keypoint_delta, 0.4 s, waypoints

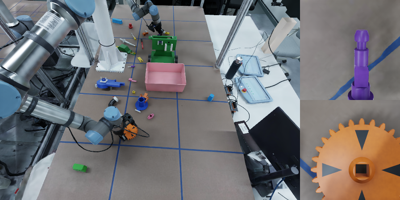R -188 970 384, 0 100 0, 62 0 -79, 53. L 112 961 1538, 27 93 24, -65 0 76, 14. Camera 1012, 0 82 57, 100 0 0

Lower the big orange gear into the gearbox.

R504500506525500468475500532 L500499501508501489489501510
